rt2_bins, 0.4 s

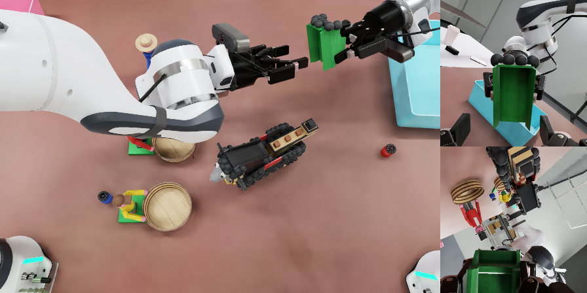R 479 -227 258, -52 83 -17, -79 -40 47, 49. L 458 -140 277, 39 -92 -11, -77 -39 50, 74. Camera -4 -1 896, 36 3 -93, 3 -100 -2

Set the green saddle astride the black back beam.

0 128 129 119 131 134 125 230 128 128 128 128 128 128 40
